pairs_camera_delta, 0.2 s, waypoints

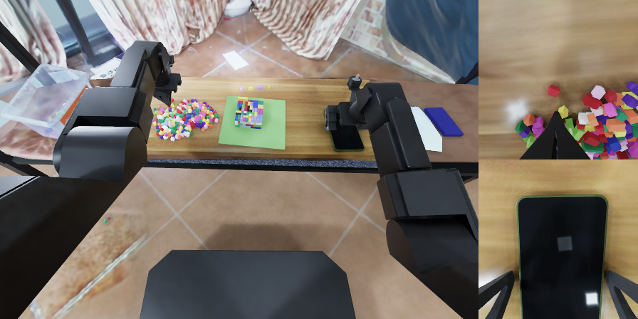R 314 -99 641, -1 26 97, 100 -2 1, 99. L -225 -182 680, -1 48 88, 99 10 -4, 0. Base. Camera 521, 0 -50 -87

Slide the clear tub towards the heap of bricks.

R: position x=+1 y=+2 z=+1 rotation rx=-0.2 ry=+0.3 rz=+0.5 | L: position x=-2 y=-5 z=+8 rotation rx=+0.2 ry=+0.0 rz=-0.4 | base forward=+0 left=+0 turn_left=+0.0
